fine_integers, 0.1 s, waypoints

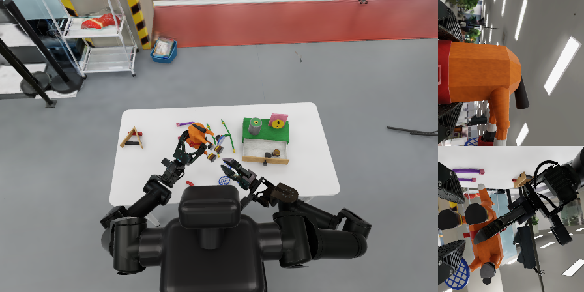R 390 -49 218, 64 77 1, 13 -12 98, 53. L 524 50 265, 71 -58 40, -63 -78 0, 72. Camera -96 -15 1280, 47 -2 -88, -3 -100 0
38981,-4931,21790,8403,18027,19336,5325,52379,4964,26465,13823,-4899,21125,7202

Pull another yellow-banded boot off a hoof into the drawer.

38605,-4574,21309,7547,18140,18619,5210,52362,4972,26368,13791,-4872,21125,3084
